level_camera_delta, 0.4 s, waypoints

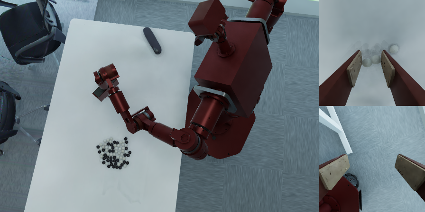R 271 1638 866, -29 95 13, 49 3 87, 74. L -285 1335 368, 0 100 0, 67 0 74, 29. Base. Camera 1371, 0 98 22, 100 0 0

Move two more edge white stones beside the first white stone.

R500500500500500500500 L503520544500497500499 B500500497
